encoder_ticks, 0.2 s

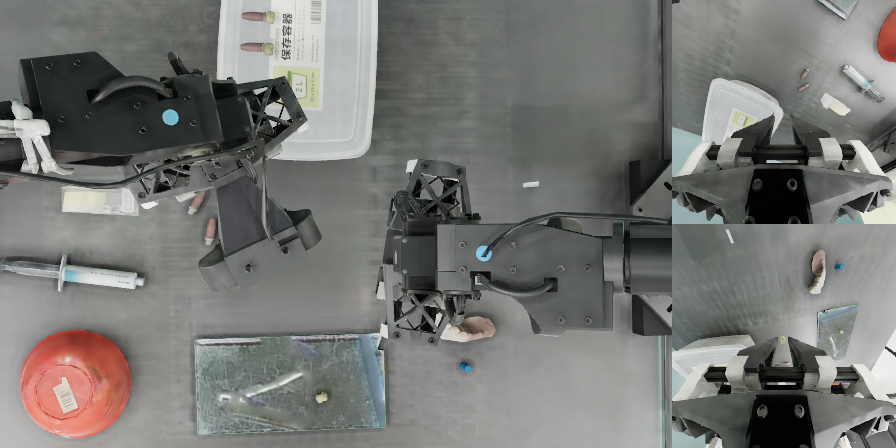R joints -1 4 21 0 64 -170, -1 -112 122, 0 1 -100, -99 17 0, 13. L joints 13 15 6 -1 67 77, 90 56 125, -1 -4 -100, -45 89 -3, 25. Camera 16 12 859, 1 -8 -100, 0 -100 8
2041,2097,2287,2051,2778,112,13,2195,2219,2117,2036,2806,2918,25

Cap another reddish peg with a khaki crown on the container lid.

2036,2090,2292,2051,2779,116,0,2120,2211,2189,2049,2766,3129,26
